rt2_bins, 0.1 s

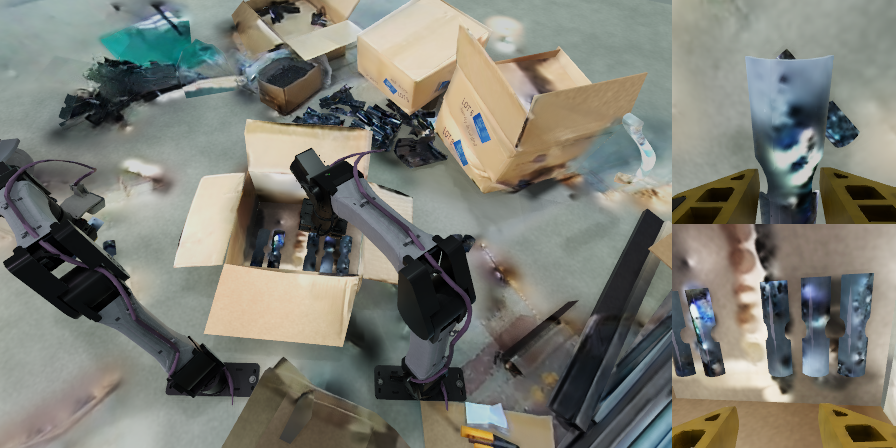R 312 1 156, 17 14 -98, -12 -98 -16, 42. L 287 574 129, 12 16 -98, -32 -93 -19, 31. Camera -90 -34 869, 51 0 -86, 2 -100 1

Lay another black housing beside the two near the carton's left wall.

0 128 106 129 126 127 121 133 129 129 136 131 125 128 200
